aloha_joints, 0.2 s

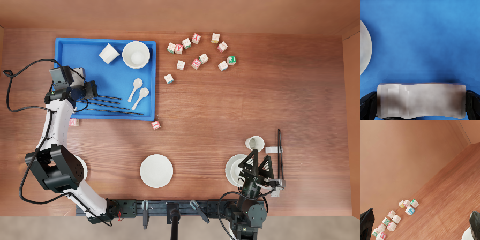R joints -4 0 1 1 15 39, 234 -309 201, 94 -33 1, -25 -73 -63, 91. L joints 15 133 98 -36 2 6, 500 380 18, 35 5 -94, 16 -99 1, 74. Camera 296 -4 940, 8 -3 -100, 2 -100 3
[0.265, 2.317, 1.715, -0.625, 0.029, 0.104, 0.81, -0.072, 0.008, 0.016, 0.014, 0.264, 0.687, 1.00]

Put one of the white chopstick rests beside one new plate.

[0.263, 2.273, 1.749, -0.652, 0.029, 0.104, 0.36, -0.072, 0.008, 0.016, 0.014, 0.264, 0.687, 1.00]
